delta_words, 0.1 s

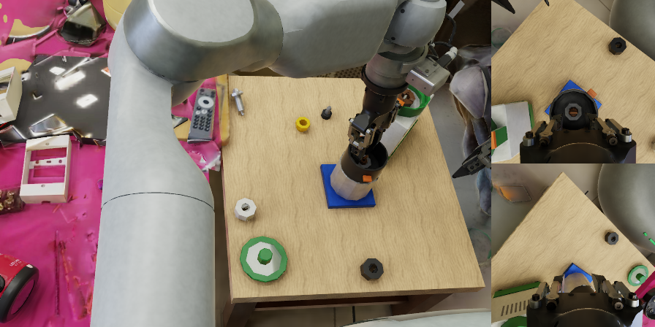R 441 680 433, -34 94 -3, -65 -26 -71, 42. L 309 756 493, 12 99 -12, -70 1 -71, 34. Camera 869, 12 85 51, 99 -14 0

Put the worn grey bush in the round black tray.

R right 0 tipaway 0 close 1 L right 2 down 6 near 2 tipaway 0 close 1
